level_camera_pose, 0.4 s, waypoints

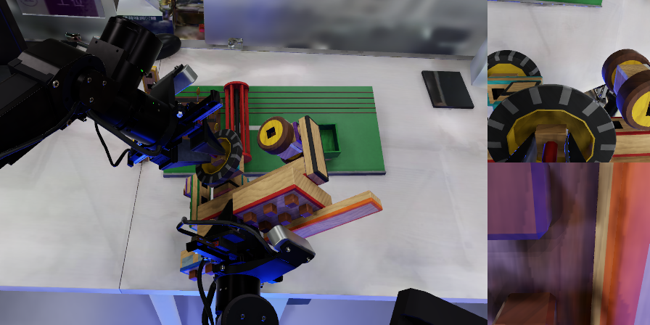R 17 540 292, 1 -4 100, 66 75 2, 31. L -21 485 352, 70 71 9, 71 -70 3, 19. Camera 701, 4 82 57, 100 -4 0
R504635323501496600566575502031 L495621338570571509571430503019

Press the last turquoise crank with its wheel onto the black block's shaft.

R499628322494490599558580512000 L497626335563577504577437507000
